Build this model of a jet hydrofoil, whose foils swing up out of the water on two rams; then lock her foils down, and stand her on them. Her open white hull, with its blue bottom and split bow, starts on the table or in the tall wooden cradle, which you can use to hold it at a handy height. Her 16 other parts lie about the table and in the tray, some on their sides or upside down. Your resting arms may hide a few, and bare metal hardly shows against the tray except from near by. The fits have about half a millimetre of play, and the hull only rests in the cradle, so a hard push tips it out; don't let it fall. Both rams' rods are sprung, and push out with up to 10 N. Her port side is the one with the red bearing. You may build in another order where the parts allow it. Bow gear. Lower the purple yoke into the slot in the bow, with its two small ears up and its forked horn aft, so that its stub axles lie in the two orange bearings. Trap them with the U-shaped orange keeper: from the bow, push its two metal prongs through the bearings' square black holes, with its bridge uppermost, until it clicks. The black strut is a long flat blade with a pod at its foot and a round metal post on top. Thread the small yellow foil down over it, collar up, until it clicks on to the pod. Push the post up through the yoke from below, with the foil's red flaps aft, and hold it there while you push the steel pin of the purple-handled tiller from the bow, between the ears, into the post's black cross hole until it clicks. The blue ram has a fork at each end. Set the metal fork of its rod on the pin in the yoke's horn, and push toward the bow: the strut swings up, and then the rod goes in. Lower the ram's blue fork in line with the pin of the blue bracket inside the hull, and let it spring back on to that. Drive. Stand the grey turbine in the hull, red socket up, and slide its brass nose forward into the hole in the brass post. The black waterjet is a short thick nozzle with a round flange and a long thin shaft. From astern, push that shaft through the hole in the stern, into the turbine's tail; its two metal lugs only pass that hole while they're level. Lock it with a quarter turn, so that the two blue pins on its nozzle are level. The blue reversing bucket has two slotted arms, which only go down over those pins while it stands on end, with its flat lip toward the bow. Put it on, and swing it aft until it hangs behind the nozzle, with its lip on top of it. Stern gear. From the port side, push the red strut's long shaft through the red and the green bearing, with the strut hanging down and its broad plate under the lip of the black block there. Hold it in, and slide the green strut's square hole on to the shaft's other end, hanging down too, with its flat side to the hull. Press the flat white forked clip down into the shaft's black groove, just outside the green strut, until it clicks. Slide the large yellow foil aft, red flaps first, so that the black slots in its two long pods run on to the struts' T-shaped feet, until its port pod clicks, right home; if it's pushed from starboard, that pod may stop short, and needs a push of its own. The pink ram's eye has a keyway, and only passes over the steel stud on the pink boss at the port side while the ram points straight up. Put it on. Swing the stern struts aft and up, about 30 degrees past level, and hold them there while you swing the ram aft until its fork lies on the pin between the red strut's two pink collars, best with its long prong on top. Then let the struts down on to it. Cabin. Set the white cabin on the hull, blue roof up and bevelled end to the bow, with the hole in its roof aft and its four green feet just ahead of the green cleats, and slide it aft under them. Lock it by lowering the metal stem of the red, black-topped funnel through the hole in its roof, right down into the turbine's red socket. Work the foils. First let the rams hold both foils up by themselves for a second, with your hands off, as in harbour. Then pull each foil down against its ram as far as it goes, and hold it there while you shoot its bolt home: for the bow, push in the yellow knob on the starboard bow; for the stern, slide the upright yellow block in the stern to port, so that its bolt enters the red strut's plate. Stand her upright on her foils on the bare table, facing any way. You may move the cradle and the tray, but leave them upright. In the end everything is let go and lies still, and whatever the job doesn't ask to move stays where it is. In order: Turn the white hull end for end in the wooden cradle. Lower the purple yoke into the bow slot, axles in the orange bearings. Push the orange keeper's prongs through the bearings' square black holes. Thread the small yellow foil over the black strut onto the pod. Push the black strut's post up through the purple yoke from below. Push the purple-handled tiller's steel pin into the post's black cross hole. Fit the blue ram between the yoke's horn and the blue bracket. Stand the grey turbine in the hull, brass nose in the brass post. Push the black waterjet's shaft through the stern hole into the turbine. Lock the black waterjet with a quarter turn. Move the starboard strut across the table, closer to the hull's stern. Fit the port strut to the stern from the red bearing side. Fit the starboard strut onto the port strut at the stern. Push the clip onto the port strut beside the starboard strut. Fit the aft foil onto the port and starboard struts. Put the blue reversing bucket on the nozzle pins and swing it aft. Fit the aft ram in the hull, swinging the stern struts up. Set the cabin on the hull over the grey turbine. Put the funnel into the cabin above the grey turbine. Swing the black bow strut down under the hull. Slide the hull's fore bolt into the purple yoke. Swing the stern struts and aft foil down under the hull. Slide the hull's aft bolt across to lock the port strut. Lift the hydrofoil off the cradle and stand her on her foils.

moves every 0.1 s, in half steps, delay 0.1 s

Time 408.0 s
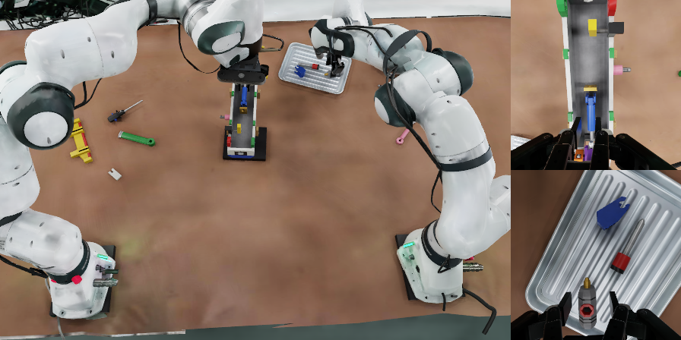C565 R571797498500600500480500598053e596683390 L491733428497600503400497505022e395651357

R503516492
R503516492
R501518493
R501512493
